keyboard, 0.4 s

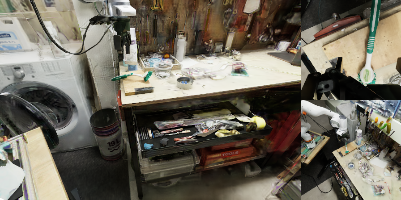R -129 199 699, 0 100 -3, 21 3 98, 88. Camera 356, -1 55 84, 100 2 0

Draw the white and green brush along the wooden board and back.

> d1 f6 w9 i1 e2
